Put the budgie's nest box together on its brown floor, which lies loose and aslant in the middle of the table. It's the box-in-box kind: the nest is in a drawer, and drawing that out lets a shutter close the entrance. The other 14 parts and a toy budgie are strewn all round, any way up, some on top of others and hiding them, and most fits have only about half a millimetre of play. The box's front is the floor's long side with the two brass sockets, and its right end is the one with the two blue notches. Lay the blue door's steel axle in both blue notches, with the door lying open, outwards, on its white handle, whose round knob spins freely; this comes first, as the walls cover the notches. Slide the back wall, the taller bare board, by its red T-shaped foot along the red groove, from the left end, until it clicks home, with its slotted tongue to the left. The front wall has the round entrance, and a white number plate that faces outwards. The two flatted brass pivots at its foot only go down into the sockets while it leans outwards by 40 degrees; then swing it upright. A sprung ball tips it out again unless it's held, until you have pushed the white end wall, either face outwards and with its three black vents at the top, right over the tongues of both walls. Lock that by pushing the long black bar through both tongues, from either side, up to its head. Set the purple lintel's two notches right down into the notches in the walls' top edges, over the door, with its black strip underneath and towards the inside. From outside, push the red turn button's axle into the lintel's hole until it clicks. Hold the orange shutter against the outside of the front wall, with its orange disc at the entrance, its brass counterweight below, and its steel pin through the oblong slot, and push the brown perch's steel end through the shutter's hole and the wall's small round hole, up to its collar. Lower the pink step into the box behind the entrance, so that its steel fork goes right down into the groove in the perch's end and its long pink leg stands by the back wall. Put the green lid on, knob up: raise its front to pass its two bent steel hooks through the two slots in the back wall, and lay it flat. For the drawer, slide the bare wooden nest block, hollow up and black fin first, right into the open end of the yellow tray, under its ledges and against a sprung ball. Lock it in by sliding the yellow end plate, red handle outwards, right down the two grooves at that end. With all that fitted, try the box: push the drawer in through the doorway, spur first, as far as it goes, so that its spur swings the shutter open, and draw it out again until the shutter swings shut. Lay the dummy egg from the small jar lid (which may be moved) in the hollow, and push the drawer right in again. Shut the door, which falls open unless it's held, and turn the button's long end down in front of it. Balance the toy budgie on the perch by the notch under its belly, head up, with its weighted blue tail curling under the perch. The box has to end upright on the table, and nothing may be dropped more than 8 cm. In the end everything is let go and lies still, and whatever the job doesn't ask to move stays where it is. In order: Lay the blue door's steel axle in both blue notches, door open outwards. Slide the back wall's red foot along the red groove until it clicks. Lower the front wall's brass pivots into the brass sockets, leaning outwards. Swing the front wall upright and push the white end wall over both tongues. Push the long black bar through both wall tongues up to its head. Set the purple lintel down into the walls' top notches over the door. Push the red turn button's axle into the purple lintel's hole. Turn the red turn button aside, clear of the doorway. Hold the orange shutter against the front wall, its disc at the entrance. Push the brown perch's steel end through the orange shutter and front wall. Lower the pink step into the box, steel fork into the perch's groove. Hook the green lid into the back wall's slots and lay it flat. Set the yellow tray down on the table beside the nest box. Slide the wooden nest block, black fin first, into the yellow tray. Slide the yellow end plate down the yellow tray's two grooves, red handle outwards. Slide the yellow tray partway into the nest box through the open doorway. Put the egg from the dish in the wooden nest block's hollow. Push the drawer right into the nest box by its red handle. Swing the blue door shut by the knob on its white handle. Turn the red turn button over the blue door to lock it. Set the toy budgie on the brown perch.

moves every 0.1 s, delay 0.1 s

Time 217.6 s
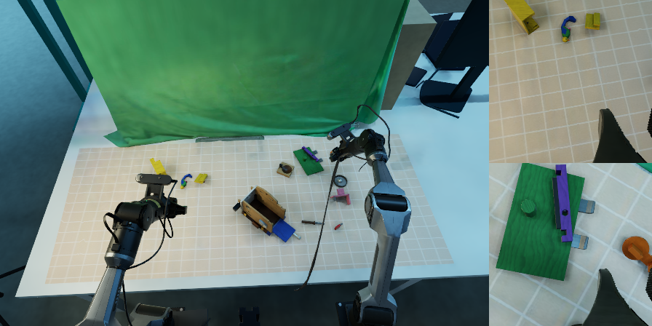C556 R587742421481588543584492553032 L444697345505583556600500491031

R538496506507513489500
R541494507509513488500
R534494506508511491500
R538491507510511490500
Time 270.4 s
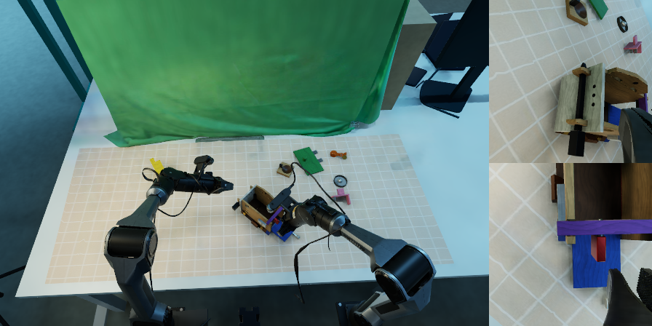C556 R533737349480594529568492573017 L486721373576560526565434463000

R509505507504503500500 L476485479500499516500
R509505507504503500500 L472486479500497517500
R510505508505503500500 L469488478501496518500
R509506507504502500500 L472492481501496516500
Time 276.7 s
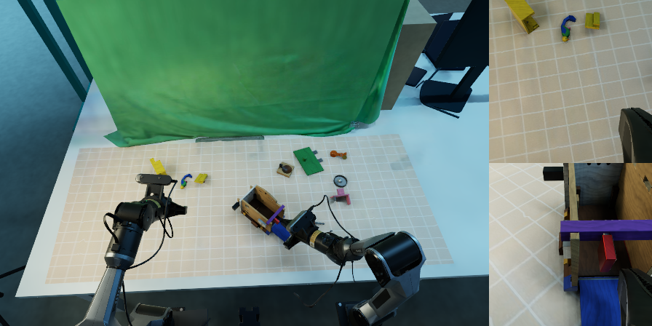C556 R529744351437549560569499573000 L444697345505583555600500491000

R492500498
R492502497
R493502495
R493502494
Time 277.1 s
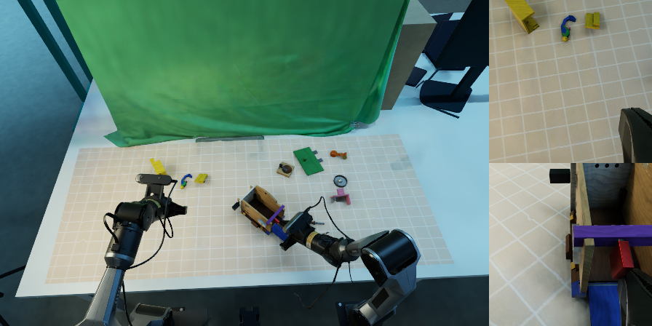C556 R527744350437548561569498573000 L444697345505583555600500491000

R493499493
R492498493
R493496493
R493494493
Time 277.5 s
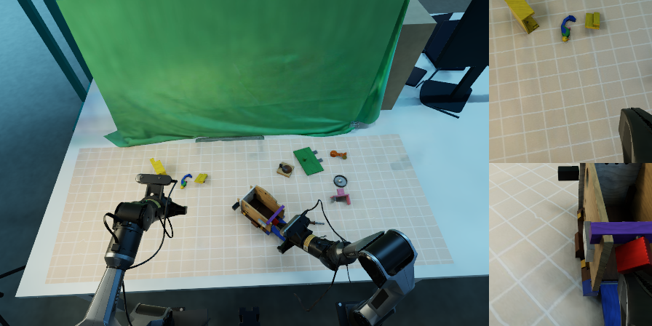C556 R525745348437549561569499573000 L444697345505583555600500491000

R495494495
R496492496
R497491496
R498493497
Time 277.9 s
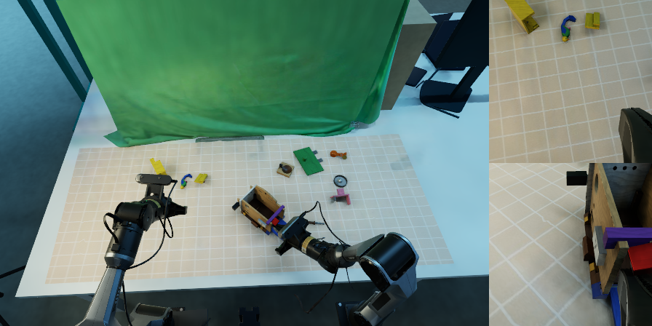C556 R523743347437548561569498573000 L444697345505583555600500491000

R499496498
hold
hold
hold
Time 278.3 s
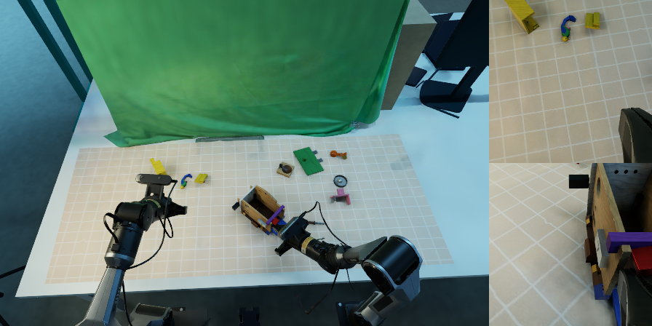C556 R523742346437548561569498573000 L444697345505583555600500491000

hold
hold
hold
hold
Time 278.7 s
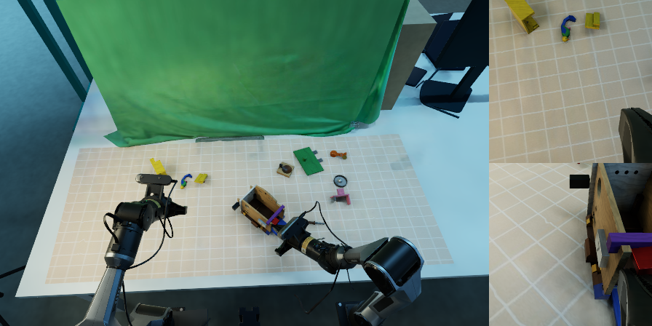C556 R523742346437548561568497573000 L444697345505583555600500491000

hold
R504497497
R507495494
R508496494
